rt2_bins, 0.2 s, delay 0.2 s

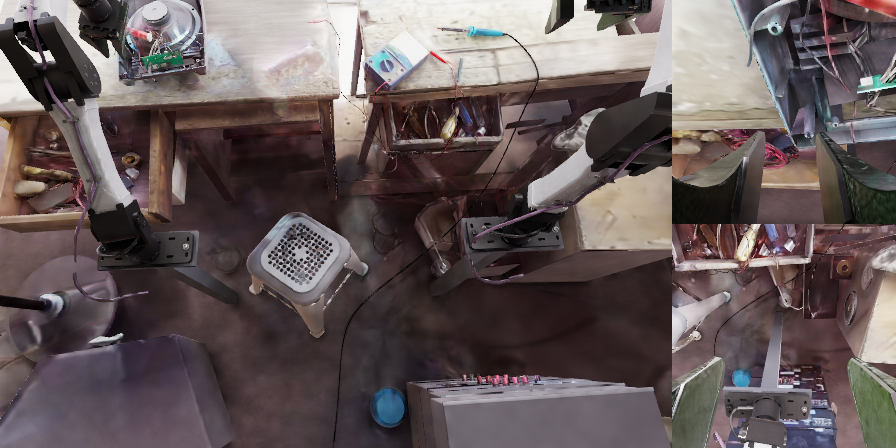R 281 -441 310, 47 2 -88, 3 -100 -1, 87. L 472 495 97, 17 9 -98, -13 -98 -11, 35. Camera -248 -8 826, 33 -1 -94, -5 -100 -1

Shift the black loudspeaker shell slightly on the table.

0 128 128 128 128 128 128 0 130 128 111 127 129 130 155
